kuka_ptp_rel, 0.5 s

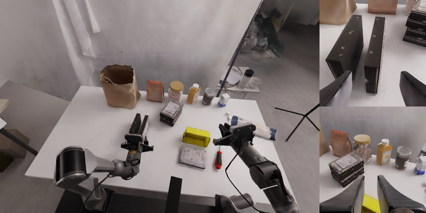R joints 33 40 -37 -2 22 2, 250 -230 325, 91 27 -31, 29 -96 0, 16. L joints -64 87 -22 -79 -54 32, 276 149 114, 90 -2 -45, -2 -100 -1, 55. Camera -117 25 871, 64 3 -77, 8 -100 2

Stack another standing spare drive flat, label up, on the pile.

L: PTP_REL {A1 5.83, A2 7.19, A3 4.60, A4 17.84, A5 -2.51, A6 -14.94}
L: GRIP(49.7)
